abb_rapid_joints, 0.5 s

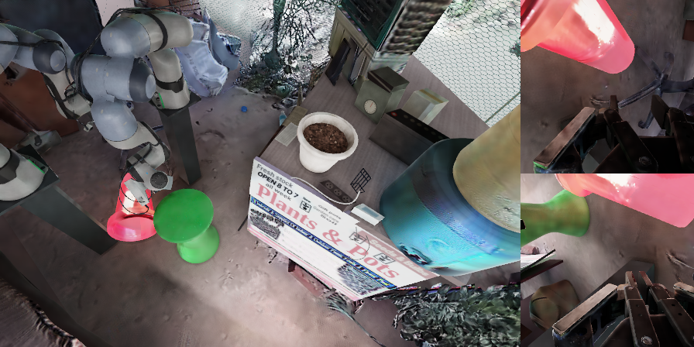R joints 118 79 12 -88 -63 126 94, -224 82 433, 60 9 -79, -80 10 -60, 11. L joints -55 74 -5 -114 -59 148 -85, 66 24 423, -65 1 -76, -76 2 65, 44. Camera 868 -156 1540, -30 47 -83, 75 66 10
T_ROB_R: MoveAbsJ [118.2,78.9,12.3,-88.2,-63.4,125.9,93.8], vmax, fine, tool0;
T_ROB_R: g_MoveTo 11.1;
T_ROB_L: MoveAbsJ [-54.8,73.8,-5.1,-113.7,-58.9,148.0,-84.9], vmax, fine, tool0;
T_ROB_L: g_MoveTo 44.1;

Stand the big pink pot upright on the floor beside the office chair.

T_ROB_R: MoveAbsJ [106.6,80.5,14.6,-93.8,-59.4,130.7,84.0], vmax, fine, tool0;
T_ROB_R: g_MoveTo 14.4;
T_ROB_L: MoveAbsJ [-42.9,59.7,-3.5,-128.5,-62.7,144.2,-80.6], vmax, fine, tool0;
T_ROB_L: g_MoveTo 70.2;
